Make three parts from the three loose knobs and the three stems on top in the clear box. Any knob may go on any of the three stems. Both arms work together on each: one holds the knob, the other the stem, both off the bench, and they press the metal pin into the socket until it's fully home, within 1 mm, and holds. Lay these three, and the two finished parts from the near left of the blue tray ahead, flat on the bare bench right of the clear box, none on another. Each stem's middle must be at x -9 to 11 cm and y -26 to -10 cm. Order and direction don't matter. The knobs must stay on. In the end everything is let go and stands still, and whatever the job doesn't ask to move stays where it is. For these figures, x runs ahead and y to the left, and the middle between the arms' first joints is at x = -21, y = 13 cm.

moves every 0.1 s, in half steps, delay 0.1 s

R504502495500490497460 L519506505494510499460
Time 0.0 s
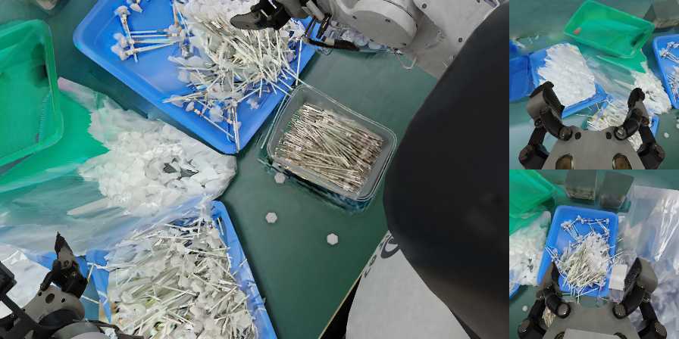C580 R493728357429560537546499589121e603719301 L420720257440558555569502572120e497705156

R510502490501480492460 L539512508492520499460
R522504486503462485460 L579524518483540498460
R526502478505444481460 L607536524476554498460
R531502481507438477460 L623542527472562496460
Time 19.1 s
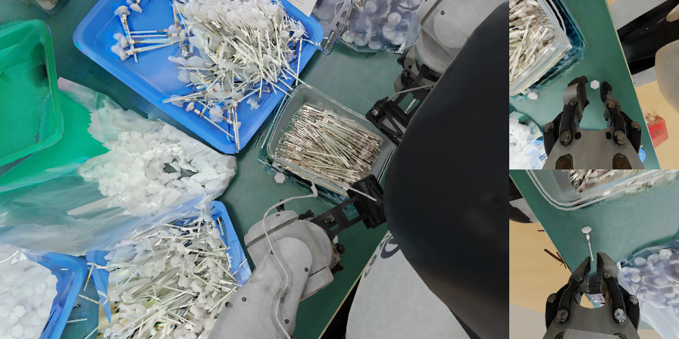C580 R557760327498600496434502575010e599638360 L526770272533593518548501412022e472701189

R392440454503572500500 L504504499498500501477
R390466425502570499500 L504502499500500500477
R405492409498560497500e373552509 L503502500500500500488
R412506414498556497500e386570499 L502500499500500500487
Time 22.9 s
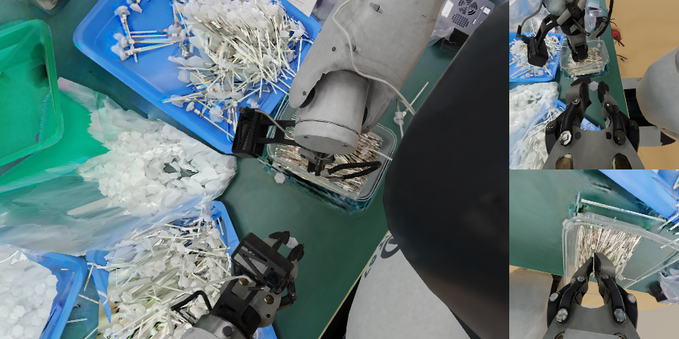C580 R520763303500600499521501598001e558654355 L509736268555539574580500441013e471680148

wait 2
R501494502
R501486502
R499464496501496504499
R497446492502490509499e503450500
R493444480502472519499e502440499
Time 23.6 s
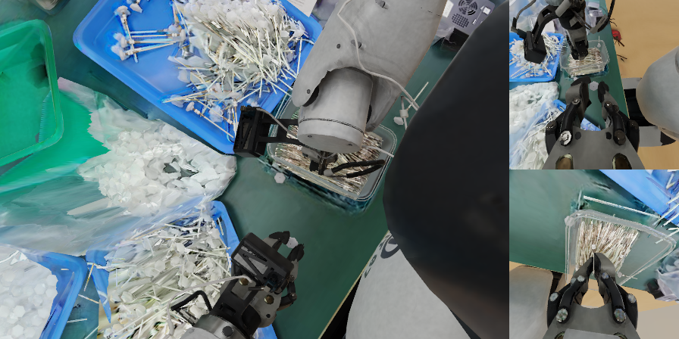C580 R520758303498600500519501598001e559650356 L509736268555539574580500441013e471680148

R492450473502456529499
R495462461499448536499
R496470455496444538499
R500480450492442536499
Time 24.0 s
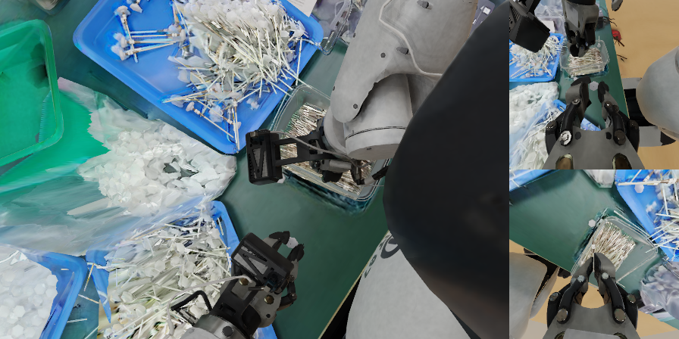C580 R517749296476597495486501599001e560641356 L509736268555539574580500441013e471680148

R498486451489444536499
R498492451484444535499
R498496451481444532499
R497502457479448529499
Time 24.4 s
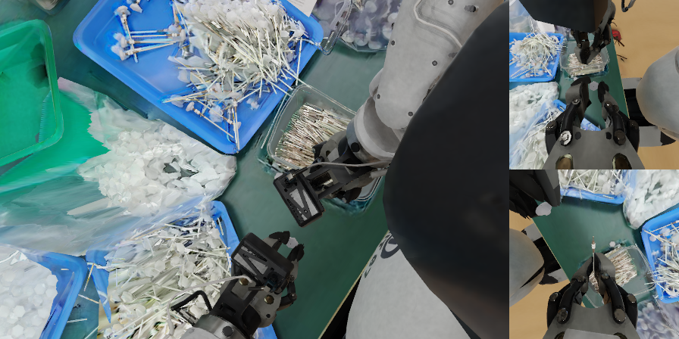C580 R516746284457585470445502583001e562637356 L509736268555539574580500441013e471680148

R496506458478450527499e506520505
R498508474485464517499e505524506
R498508484490478510499
R496502491495488506499
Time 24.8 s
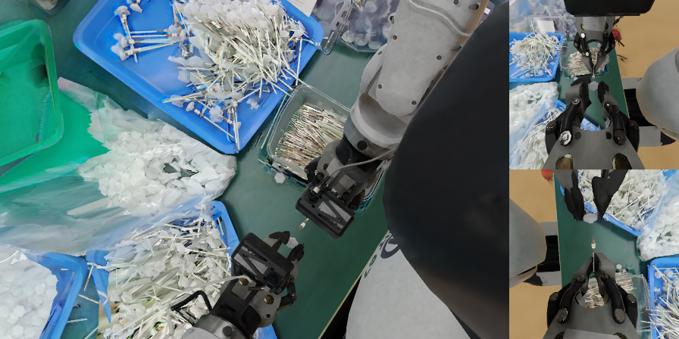C580 R515746276457572445421500562001e563639356 L509736268555539574580500441013e471680148

R500504497
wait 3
R498498497
R496496495
R493494490
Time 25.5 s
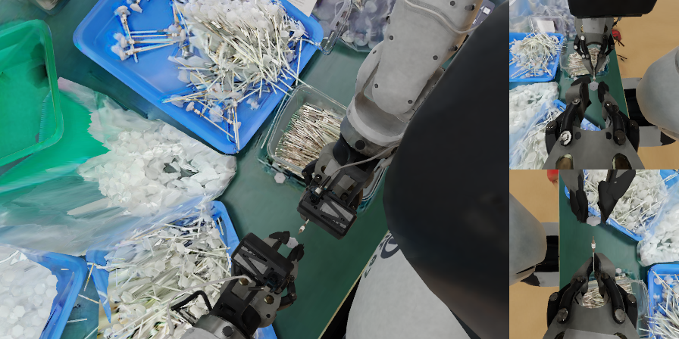C580 R515747276458571443419500559001e562640356 L509736268555539574580500441013e471680148

R490490487
R492488486
R492486486
R492486489
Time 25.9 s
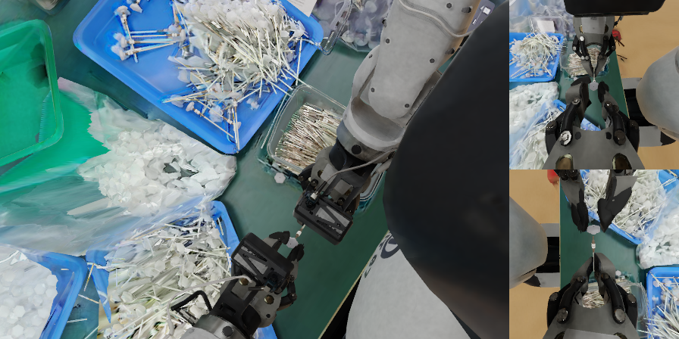C580 R514745274458571443419500559001e561639356 L509736268555539574580500441013e471680148

R493488490
R494490492
R494488492
R494488492
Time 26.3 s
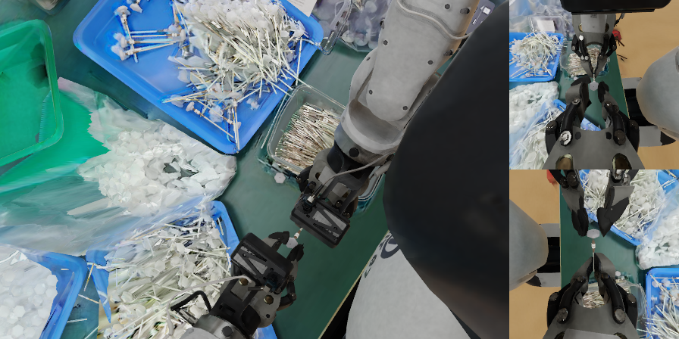C580 R513744273459571443419500559001e560639355 L509736268555539574580500441013e471680148

R498492494
R499496496
R498496497
R499496496
R499496496
R498496497
R498496497
R498496497
R499496496
R498496497
R499496498
R500496497
R499496498 L500500500500500500514
R498496497 L500500500500500500510
